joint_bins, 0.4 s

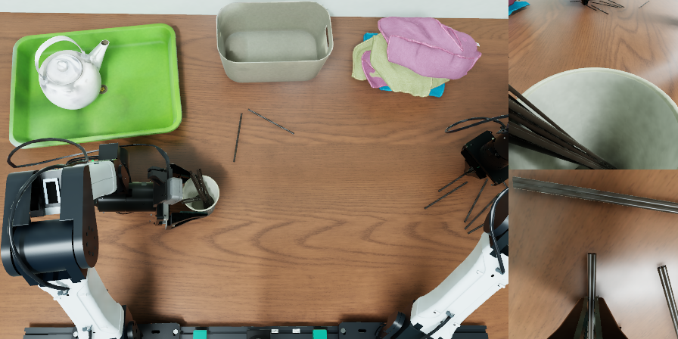R joints -32 127 93 -55 0 26, 352 -472 13, 0 0 -100, -85 -52 -1, 3. L joints 6 114 48 -37 76 103, 274 118 63, 6 -97 -23, -100 -6 0, 66. Camera 44 39 904, 33 -3 -94, -1 -100 3

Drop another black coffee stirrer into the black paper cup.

129 83 110 128 116 99 0 128 128 128 128 128 128 183
